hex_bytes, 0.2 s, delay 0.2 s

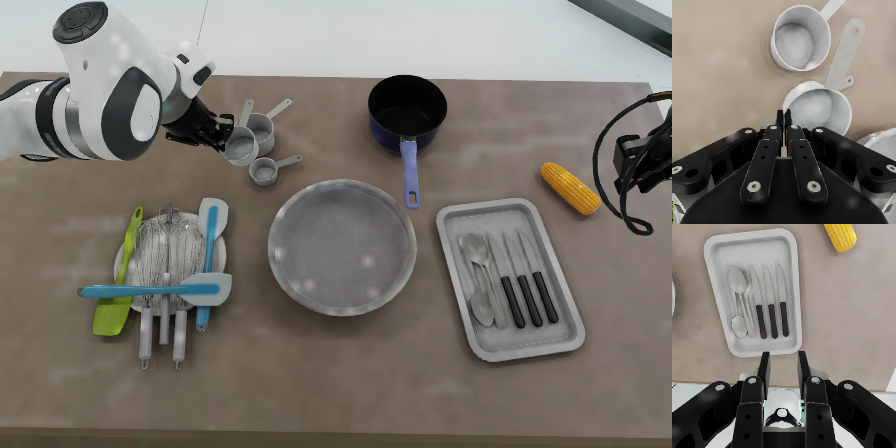R 389 476 296, 0 100 0, 100 0 5, 27. L -220 663 498, 21 96 21, 98 -21 -1, 4. Camera 790, 0 89 45, 100 0 0

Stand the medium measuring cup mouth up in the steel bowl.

800800800800800800AFF6969E782280580E7F3FF8
